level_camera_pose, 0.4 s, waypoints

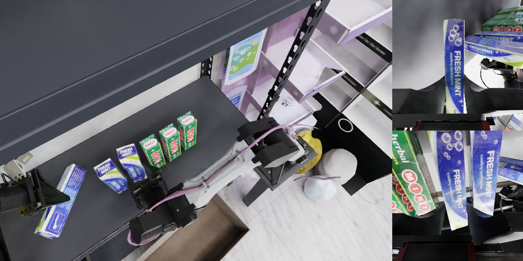R -175 653 221, -62 34 70, -77 -15 -61, 48. L -375 666 139, 48 76 44, 79 -59 17, 34. Camera 795, 0 88 47, 100 0 0
R456663305438534570423485439048 L406667285548576544579441517034

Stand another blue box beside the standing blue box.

R457662307438533571422484440006 L407665286552573545554432549000
